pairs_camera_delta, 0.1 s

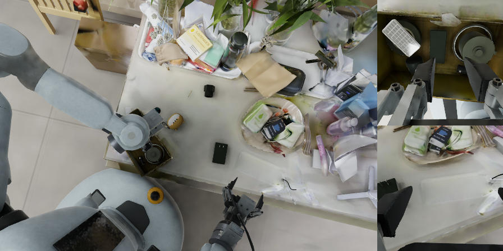R 204 203 1062, 46 -58 67, 83 55 -9, 98. L -156 54 1117, -1 13 99, 64 77 -10, 37. Camera 1220, -1 -13 -99

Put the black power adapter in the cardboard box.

L: position x=+66 y=+7 z=-26 rotation rx=+0.3 ry=-0.7 rz=-8.9
